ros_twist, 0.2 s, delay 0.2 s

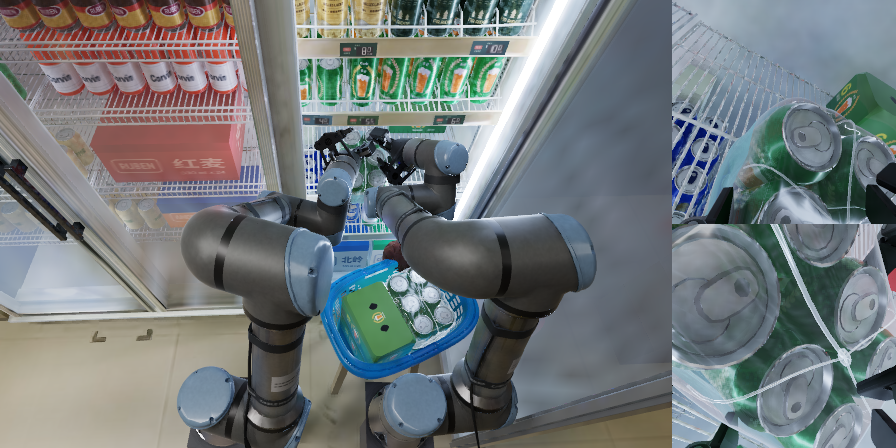R 682 -153 127, 64 47 -60, 22 64 73, 88. L 666 -78 128, 85 -15 -51, 15 -85 51, 88. Camera -135 -36 984, 54 0 -84, 3 -100 2

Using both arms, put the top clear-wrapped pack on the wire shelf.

right_twist: {linear: {x: 0.006, y: -0.001, z: -0.008}, angular: {x: 0.00, y: 0.00, z: 0.00}}
right_gripper: {position: 0.088}
left_twist: {linear: {x: 0.005, y: 0.001, z: -0.008}, angular: {x: -0.01, y: -0.01, z: 0.01}}
left_gripper: {position: 0.087}
